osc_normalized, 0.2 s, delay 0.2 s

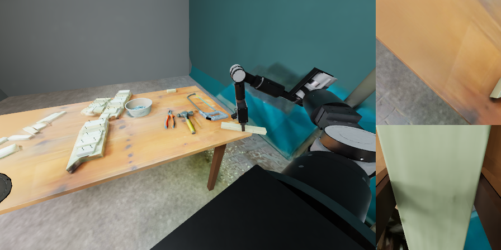R 399 -586 20, -23 -21 -95, 69 -73 -1, 38. L 540 436 252, 58 1 -82, 47 -83 32, 74. Base. Head -34 38. Camera 123 -32 458, 66 -42 -62, -54 -84 0

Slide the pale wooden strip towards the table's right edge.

[-0.003, 0.000, 0.104, -0.002, 0.005, 0.009, 1.00, 0.000, 0.000, 0.000, 0.000, 0.000, 0.000, -1.00, 0.000, 0.000, 0.000, 0.000, 0.000]
